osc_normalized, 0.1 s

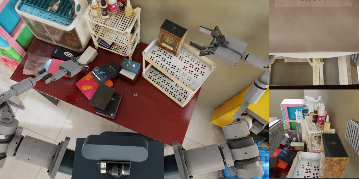R 485 -284 555, 51 85 -13, 86 -51 3, 74. L 611 308 39, 70 -41 -58, 50 86 0, 72. Camera -40 -48 1334, 33 1 -94, 4 -100 0

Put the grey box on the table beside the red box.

[0.000, 0.000, 0.000, 0.000, 0.000, 0.000, -0.89, -0.099, 0.059, 0.115, -0.006, -0.001, 0.001, -0.81]
